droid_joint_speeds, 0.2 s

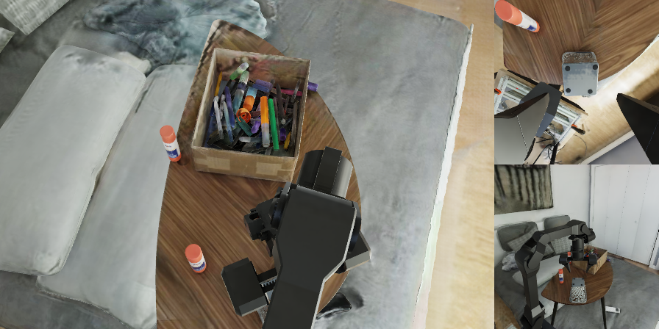R joints -8 95 94 -89 1 -41, 283 -44 185, -1 -1 -100, 54 -84 0, 85. Camera 152 0 811, 43 7 -90, 17 -98 0

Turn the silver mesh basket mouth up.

[0.00, 0.00, -0.08, 0.05, 0.00, -0.01, 0.00]
